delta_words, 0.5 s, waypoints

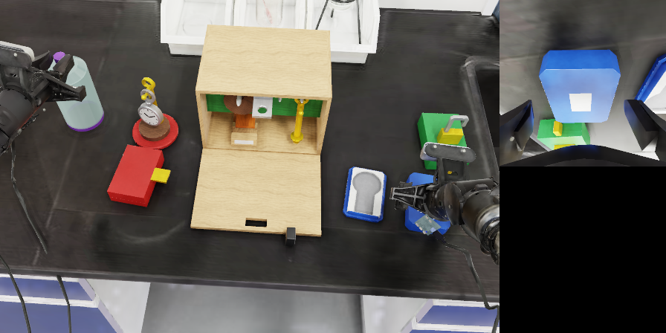R 329 769 448, 11 85 51, -98 -1 21, 88. L -341 615 652, 26 19 95, -96 -3 27, 20. Camera 816, 0 82 57, 100 0 0

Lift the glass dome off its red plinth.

R right 0 open 1 L left 15 down 29 away 2 tipnear 2 ccw 4 tipright 1 close 20
